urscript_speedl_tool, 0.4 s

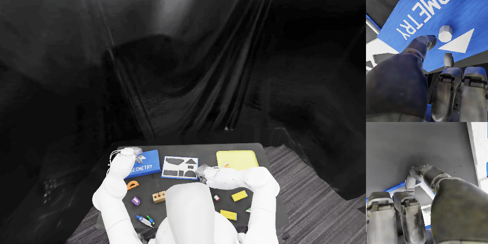R 82 1219 530, 0 100 0, 29 0 -96, 0, tips -37 -93 190, -38 -96 190, -22 -77 99, -3 -78 93, 16 -85 82. L -347 1142 649, 0 100 0, -20 0 98, 27, tips -48 74 197, -48 108 195, -28 75 100, -8 77 94, 9 86 86. Camera 1231, -2 75 66, 100 3 0

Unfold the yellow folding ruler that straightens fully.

speedl(in_tool([-0.021, -0.011, -0.059, 0.01, -0.10, 0.07]), a=5) # right
rq_move(210) # right
set_thumb([-0.010, 0.017, 0.011]) # right
set_index([-0.006, -0.018, 0.010]) # right
set_middle([0.000, 0.000, 0.000]) # right
set_ring([0.000, 0.000, 0.000]) # right
set_little([0.000, 0.000, 0.000]) # right
speedl(in_tool([0.000, 0.000, 0.000, 0.00, 0.00, 0.00]), a=5) # left
rq_move(179) # left
set_thumb([0.000, 0.000, 0.000]) # left
set_index([0.000, 0.000, 0.000]) # left
set_middle([0.000, 0.000, 0.000]) # left
set_ring([0.000, 0.000, 0.000]) # left
set_little([0.000, 0.000, 0.000]) # left
